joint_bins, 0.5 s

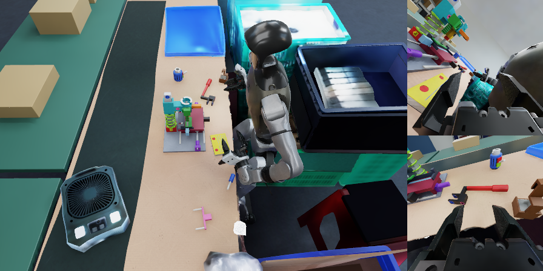R joints 26 -72 73 -4 40 -82 -44, 100 -261 51, 92 -8 -39, -16 -97 -18, 51. L joints 12 59 -41 -3 -83 -18 -75, 122 89 102, 31 -90 29, -69 0 73, 69. Camera 260 737 948, -3 -61 -79, -100 5 0

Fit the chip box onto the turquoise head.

149 134 110 143 148 119 143 161 128 128 128 128 128 128 128 217
